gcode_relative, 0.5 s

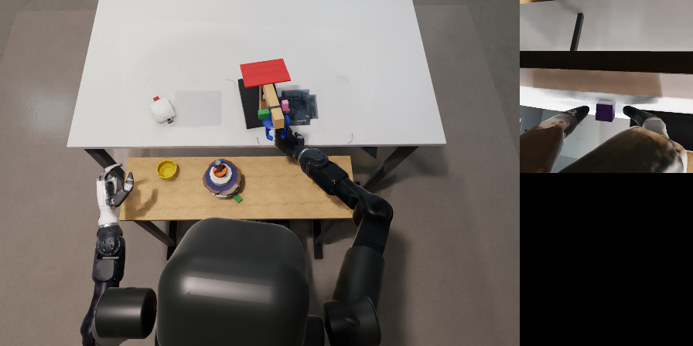R 601 -121 10, 84 -19 -51, 15 98 -12, 35, tips -1 86 169, 6 141 174, -6 102 117, -26 105 118, -44 107 116. L 384 370 143, 78 -59 22, 57 81 15, 31, tips -6 79 181, -5 133 185, 9 98 122, 27 101 123, 45 104 119. Camera 12 -37 1085, 37 1 -93, 4 -100 0

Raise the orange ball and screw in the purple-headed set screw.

T1 G91 G1 X-0.1 Y1.4 Z-0.3 A0.0 B0.0 C0.0 S32.3
T2 G91 G1 X0.0 Y0.0 Z0.0 A0.0 B0.0 C0.0 S37.2
